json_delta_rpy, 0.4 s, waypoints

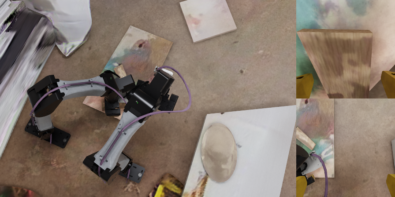R 271 -219 306, 47 2 -88, 2 -100 -1, 94. L 237 -33 33, -1 1 -100, -88 -47 1, 82. Camera -55 -325 1353, 27 12 -96, 41 -91 0

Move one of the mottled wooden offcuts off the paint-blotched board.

{"left": {"position": {"x": 0.9, "y": -0.1, "z": -11.2}, "rotation": {"roll": -0.2, "pitch": -0.9, "yaw": -0.4}, "grip": 0.76}}
